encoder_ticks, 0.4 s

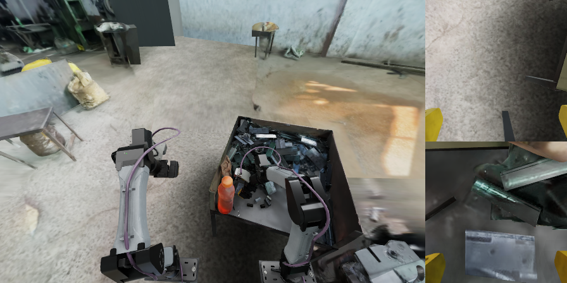R joints 10 108 65 -30 -31 -59, 365 -78 36, 16 56 -82, 96 -28 0, 88. L joints 12 78 97 -84 5 10, 273 275 294, 44 1 -90, 2 -100 0, 94. Camera -104 42 845, 70 4 -71, 4 -100 -2
2159,3281,2789,1708,1690,1375,88,2190,2931,3148,1095,2104,2163,94

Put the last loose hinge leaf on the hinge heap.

2159,3302,2772,1741,1686,1375,88,2190,2931,3148,1095,2104,2163,94
